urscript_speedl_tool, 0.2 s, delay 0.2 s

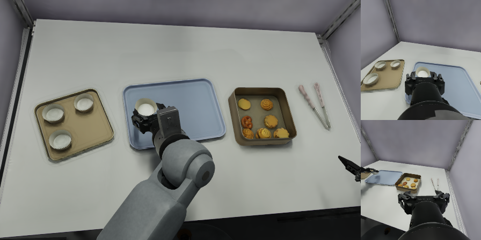R 540 547 200, -26 58 78, 94 -3 33, 102. L -1 653 339, -28 62 73, 93 0 36, 64. Camera 718, 14 90 42, 99 -15 0

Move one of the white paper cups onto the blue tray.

speedl(in_tool([0.000, 0.000, 0.000, 0.00, 0.00, 0.00]), a=5) # right
rq_move(0) # right
speedl(in_tool([0.012, 0.141, 0.011, -0.18, 0.00, 0.17]), a=5) # left
rq_move(100) # left
